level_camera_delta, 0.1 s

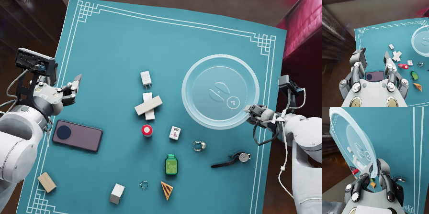R 262 839 131, -40 81 43, 71 57 -41, 10. L -224 656 187, 25 58 77, 95 0 -31, 48. Camera 948, 0 99 16, 100 0 0

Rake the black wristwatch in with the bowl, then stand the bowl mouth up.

R499523506492510514490 L500500500
